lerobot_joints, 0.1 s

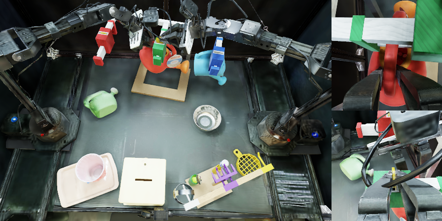R joints -36 -4 12 64 26 -70, 233 11 319, 18 92 -34, 98 -18 1, 3. L joints 42 6 0 -22 48 56, 298 50 229, 15 -62 -77, -98 2 -21, 15. Camera -317 -1 840, 45 -1 -89, 2 -100 2
{"right_j1.pos": -36.2, "right_j2.pos": -3.6, "right_j3.pos": 12.4, "right_j4.pos": 64.3, "right_j5.pos": 25.5, "right_j6.pos": -70.3, "right_grip.pos": 5, "left_j1.pos": 42.0, "left_j2.pos": 6.2, "left_j3.pos": -0.2, "left_j4.pos": -22.4, "left_j5.pos": 48.4, "left_j6.pos": 55.6, "left_grip.pos": 25}

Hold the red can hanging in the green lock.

{"right_j1.pos": -36.0, "right_j2.pos": -3.2, "right_j3.pos": 12.7, "right_j4.pos": 64.7, "right_j5.pos": 25.3, "right_j6.pos": -70.7, "right_grip.pos": 0, "left_j1.pos": 42.0, "left_j2.pos": 6.2, "left_j3.pos": -0.2, "left_j4.pos": -22.4, "left_j5.pos": 48.4, "left_j6.pos": 55.6, "left_grip.pos": 0}
